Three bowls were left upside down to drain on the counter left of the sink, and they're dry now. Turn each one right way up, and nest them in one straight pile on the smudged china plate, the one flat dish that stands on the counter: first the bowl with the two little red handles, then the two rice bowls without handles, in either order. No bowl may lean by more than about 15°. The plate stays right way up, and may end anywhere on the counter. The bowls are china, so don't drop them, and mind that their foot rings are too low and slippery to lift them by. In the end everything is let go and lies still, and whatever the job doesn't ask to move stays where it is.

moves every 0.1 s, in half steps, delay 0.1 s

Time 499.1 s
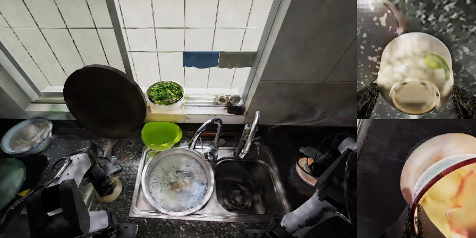C548 R647687334506600503586493550009 L413695325500600501571500430094

R496518505 L504512495
R496518505 L504512495
R496518505 L504512495
R496518505 L504512495
R495518503 L504512495
R497516502 L504512495
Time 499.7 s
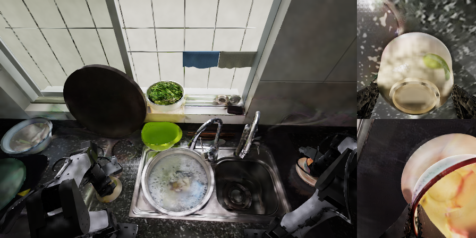C548 R647688334506600502587494550009 L413695325500600501571500430094

R502510503 L504512495
R505508504 L504512495
R505506504 L504512495
R505506504 L504512495
R504506502 L504512495
R504506502 L504512495
R504506502 L504512495
R504506502 L504512495
R504506502 L504512495
R504506502 L504512495
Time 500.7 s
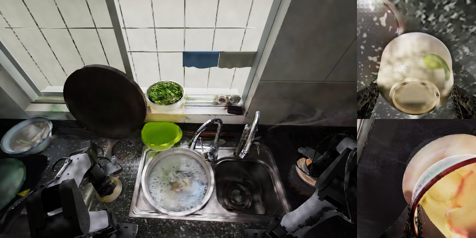C548 R646689334506600502587494549009 L413695325500600501571500430094

R501504502 L504512495
L504512495
L504512495
L504512495
R500502500500500500522 L504512495497500500460
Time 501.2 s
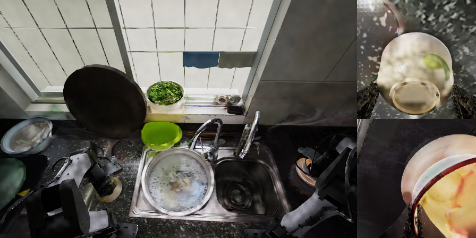C548 R647689335506600502587494549009 L413695325500600501571500430094

R500502500500500500522 L504512495497500500460
R499502498500500500517 L504512495497500500460
R495502493 L504512495
R493502493 L504512495
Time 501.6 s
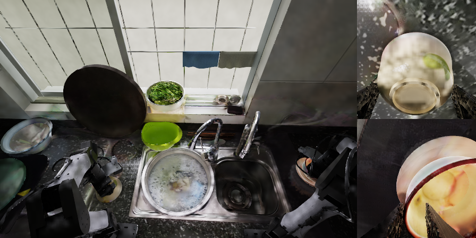C548 R648689336508600504587491549029 L413695325500600501571500430094

R491502491 L504512495
R491502491 L504512495
R490502490 L504512495
R490474490497498502507 L511480485492500496490
R492444489498496501507 L519446472489498491490
R481414491501496504500 L537416476495500482490
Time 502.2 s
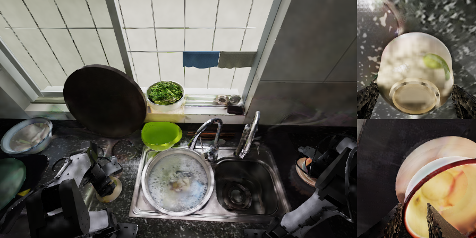C548 R648689336508600504587491549034 L413695325500600501571500430094

R470390492502494506500 L554390479502502474490
R438404478504490512500 L574392477509502467490
R408430462502488520500 L590404468510502461490
R387456450500486527500 L600416464507502458490
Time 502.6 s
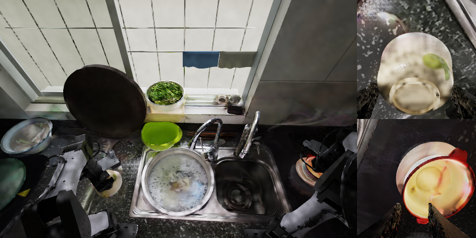C548 R647677337509599508586488550036 L417683327506599508571501430094

R406480456496488525500 L582438467502500464490
R404482457498488526500 L584436473506500464490
R402474461502486523500 L586434476511500463490
R392466458504484524500 L594424478517502461490
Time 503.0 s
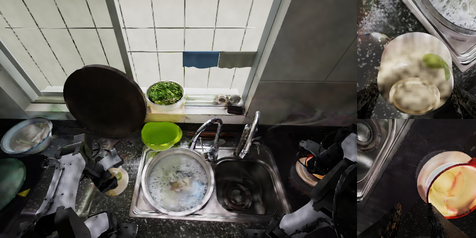C548 R636673334502599510585493552036 L425676325519597513569496428094

R386458460509484523500 L601426473517502459490
R384462460508484526500 L604434466515502455490
R391470459507486527500 L600446464509502454490
R388474459507486527500 L591448470511502456490
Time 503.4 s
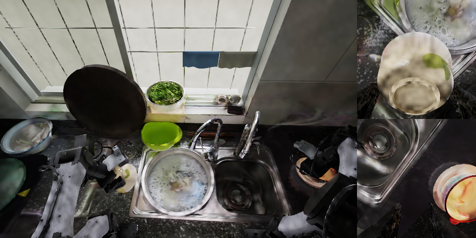C548 R624667331495598517582494556036 L436669325532591525566497425094

R385474458507488527500 L585450475512504458490
R380474457508488529500 L582448481516506460490
R409478464504492524500 L565458484510504466490
R409482464503492525500 L566456486512506465490
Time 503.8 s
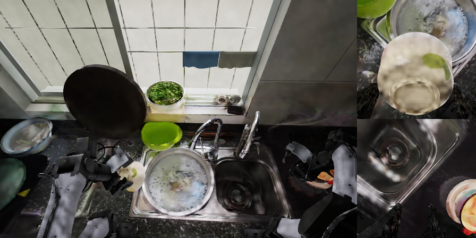C548 R611663328487597523579495562036 L445664323545584531563495423094

R403484463504492527500 L569452483514508461490
R391484459507490527500 L577444480517510459490
R386480456510490528500 L582436477519514455490
R384480457511490529500 L580434475518516453490
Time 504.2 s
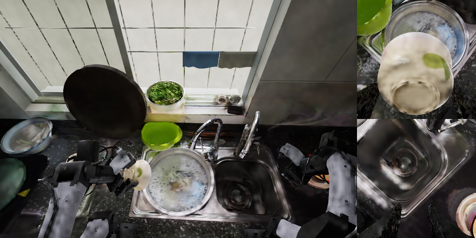C548 R599661325480594528575496566036 L452660322555576535560494420094

R391484459506492530500 L578438475515516452490
R393484465512490531500 L575436472514518451490
R392482471516488530500 L576432469516522450490
R402484479517490527500 L569432469515522452490
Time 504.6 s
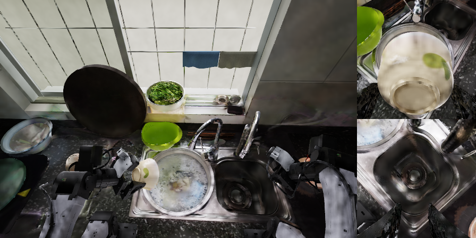C548 R585658321470589534570497571036 L461655319568563537553491416094

R405482479516488530500 L566432468515524452490
R407482479515488531500 L563430468514524454490
R412484479513488530500 L559432466515526455490
R410480476513486532500 L556430465515528455490
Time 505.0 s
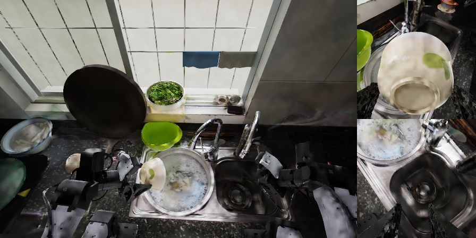C548 R570657317457582537563498577036 L469651317580549534545488411094

R410476476514486534500 L552430463516530457490
R420478480511486534500 L548434464516528460490
R420474483513486532500 L547432462517532459490
R416470485514486534500 L547428459521534456490
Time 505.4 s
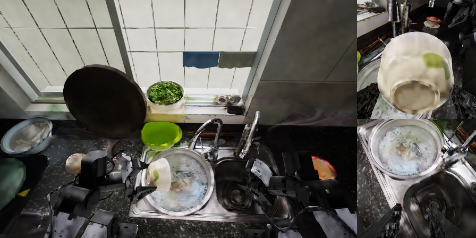C548 R557655312443573537554499584036 L475647314590534529534487407094

R435476492511490526500 L536434465518530463490
R439468496512492528500 L534434464522530465490
R435462502513494530500 L531432464524530464490
R440466498514492527500 L528440463523530467490
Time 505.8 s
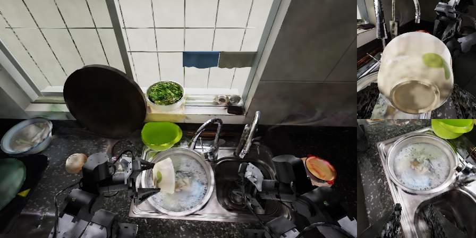C548 R546653308430564533545503589036 L480644312596519521523488403094

R436458496515492531500 L524446468521528471490
R434450500517494535500 L520448473520524473490
R437452498517494535500 L517454476518522477490
R433444496516494537500 L516460477515520480490
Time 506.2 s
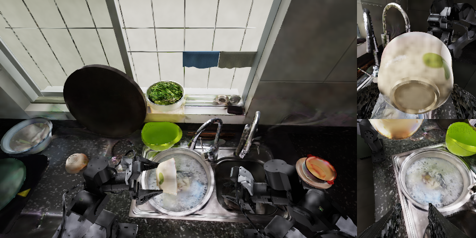C548 R535650304420554526534506594036 L483641311599507513514492401094

R430436498517496542500 L511462478515518482490
R437438498518496539500 L508464477514516485490
R434438500517500542500 L503466480512510489490
R430440501517502542500 L500468486510504493490
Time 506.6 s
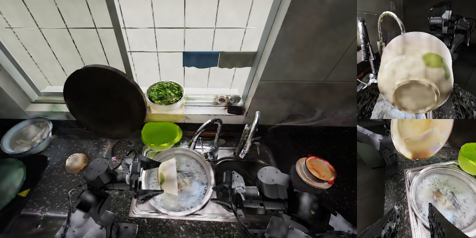C548 R525646300411541520525507597036 L484640311600501509509495400094

R437446500514502537500 L501474487508502497490
R445444505516508540500 L501476487505504497490
R452440509517512542500 L501476487505504497490
R458440503517510542500 L500476486505504497490
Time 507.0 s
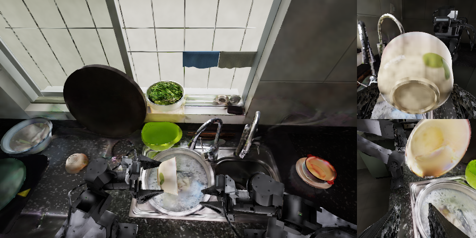C548 R515643296406528518520506598036 L484639311600500509509496400094

R471442511514512537500 L501476487505502497490
R476444514514514534500 L501476487505504497490
R481448511513514532500 L501476487505504497490
R481454508513512530500 L500476486505504497490
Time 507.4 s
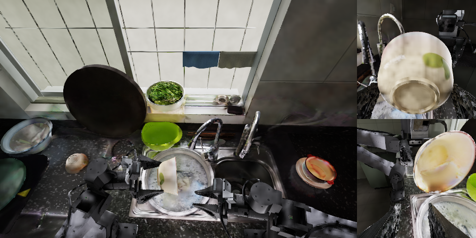C548 R510640295403516520521504598036 L484639311600500509509496400094

R485458510512512528500 L501476487505502497490
R488458511512512528500 L501476487505504497490
R489458508514512527500 L501476487505504497490
R493462507512510524500 L500476486505504497490
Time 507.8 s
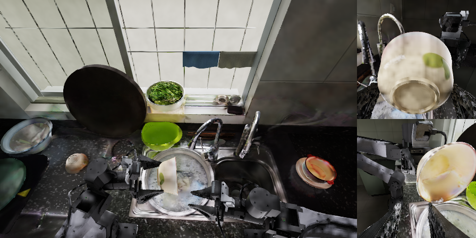C548 R507639294403508522522502597036 L484639311600500509509496400094

R500466507509508516500 L501476487505502497490
R505472507504504509500 L501476487505504497490
R506476505503504508500 L501476487505504497490
R503478505505502507500 L500476486505504497490
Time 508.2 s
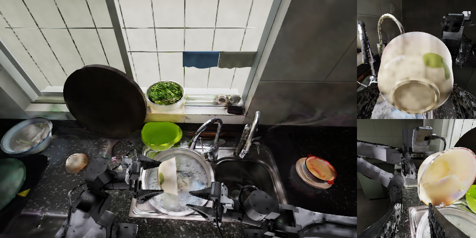C548 R506638294403504523523501597036 L484639311600500508508496400094

R503480505503502505500 L501476487505502497490
R503480505503502505500 L501476487505502497490
R503480505505502507500 L501476487505504497490
R503480505503502505500 L500476486505504497490
R502480503503502505500 L500476486505504497490
R502480503503502505500 L501476487505504497490
R503480505503502505500 L501476487505504497490
R503480505505502507500 L501476487505504497490
R503480505505502507500 L501476487505502497490
R503480505503502505500 L501476487505502497490
R503480505503502505500 L499476488505502497490
R503480505503502505500 L499476488505504497490
R502480503503502505500 L499476488505504497490
R484482511506500513500 L499488496502500499490
R465484520507500520500 L500500503496498501490
R453462523508498526500
R453448521507498527500
R471430511506498530500
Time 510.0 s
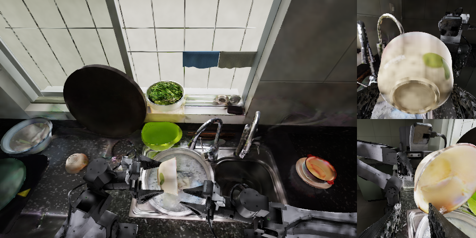C548 R500641297403504524524501597036 L484639311600500508508496400094

R474414508507500531500
R472418510508502529500
R472434510506502523500
R485454506504502517500
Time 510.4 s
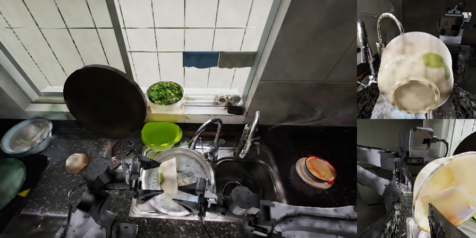C548 R495638298403499523523501597036 L484640311600501508508495400094

R495462503503502515500
R500466503504500512500 L499496498
R500474503501500509500 L499494498
R500482503500500507500 L499494498
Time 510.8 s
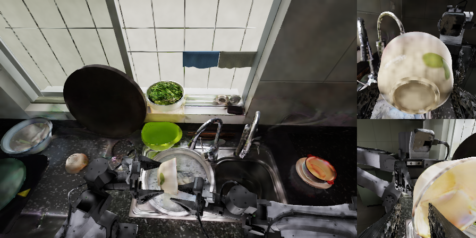C548 R494638299403498523523501597036 L484640311600501508508494401094

R500488500501500504500 L500494500
R500490500 L499494498
R501490502 L499494498
R501490502 L500494500
R501490502 L499494498
R501490502 L500494500
R501490502 L500494500
R501490502 L499492498
R500490500 L498494501
R500490500 L500494500
R500492500 L499494498
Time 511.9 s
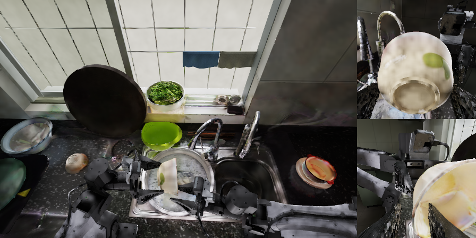C548 R494637299403498523523502597036 L484640310600501508508493401094

R500494500 L499494498
R500494500 L500494500
R500494500 L499494498
R500494500 L499494498
R499494498 L500494500
R499494498 L500494497
R500494500 L499494498
R500496500 L500494500
R500496500 L500494500
R500496500 L500494500
L500494500
L500494500
L500494500
L499494498
L499494498
L499494498
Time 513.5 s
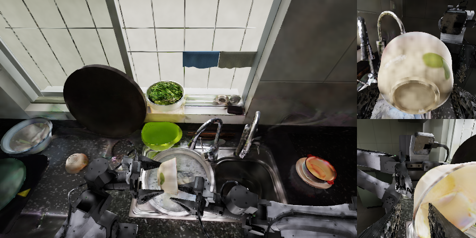C548 R494637299403497523523502597036 L484640311600501509509493401094

L499494498
L499494498
L499494498
R500500500500500500464 L500494500
R500500500499500498464 L500496500
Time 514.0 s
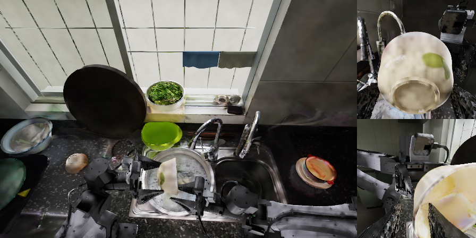C548 R494637299403496523523502597025 L484640311600501509509493401094

R500500500499500498486 L500496500
L500496500
hold
L500496500
